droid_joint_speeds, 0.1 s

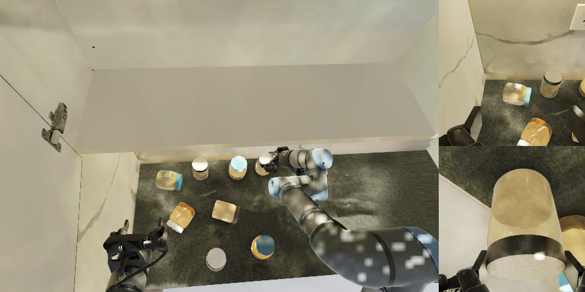R joints -89 -122 -102 -17 119 138, 705 -267 106, 41 49 -77, -77 64 0, 75. L joints -64 -35 -135 -45 69 14, 371 203 419, 84 1 -55, 1 -100 0, 87. Camera 194 27 1109, 51 -7 -86, -7 -100 3

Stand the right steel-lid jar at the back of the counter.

[0.00, -0.01, -0.02, 0.04, -0.01, 0.00, 0.00, 0.00, 0.00, 0.00, 0.00, 0.00, 0.00, 0.01]
